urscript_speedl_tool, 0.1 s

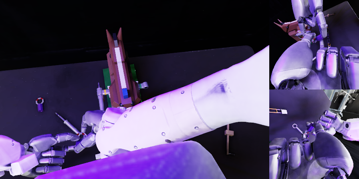R -148 635 135, -47 80 -37, -11 -47 -87, 54, tips -54 -61 197, -53 -131 202, -27 -77 97, -7 -80 92, 12 -87 82. L -161 635 130, 96 7 27, 4 92 -39, 26, tips -47 74 189, -45 114 194, -27 81 96, -7 82 90, 12 88 79. Camera 798, 0 91 42, 100 0 0

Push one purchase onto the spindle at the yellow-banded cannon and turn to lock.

speedl(in_tool([0.000, 0.000, 0.000, 0.00, 0.00, 0.00]), a=5) # right
rq_move(142) # right
set_thumb([0.000, 0.000, 0.000]) # right
set_index([0.000, 0.000, 0.000]) # right
set_middle([0.000, 0.000, 0.000]) # right
set_ring([0.000, 0.000, 0.000]) # right
set_little([0.000, 0.000, 0.000]) # right
speedl(in_tool([0.002, -0.005, 0.013, 0.00, 0.00, 0.00]), a=5) # left
rq_move(186) # left
set_thumb([0.000, 0.000, 0.000]) # left
set_index([0.000, 0.000, 0.000]) # left
set_middle([0.000, 0.000, 0.000]) # left
set_ring([0.000, 0.000, 0.000]) # left
set_little([0.000, 0.000, 0.000]) # left
